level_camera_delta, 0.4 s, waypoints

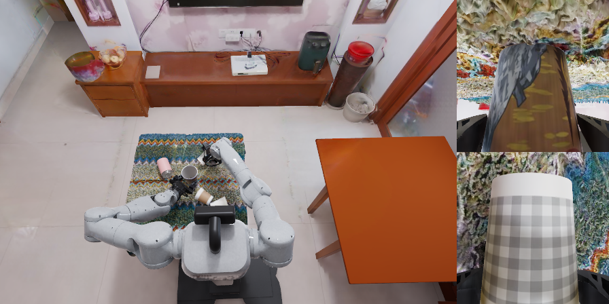R -132 1312 756, -35 87 34, -65 -49 58, 68. L -228 1305 599, 43 47 77, -88 1 48, 69. Camera 1362, -1 86 51, 100 1 0

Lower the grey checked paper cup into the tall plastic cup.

R494432488509488505498 L500500500500500500498
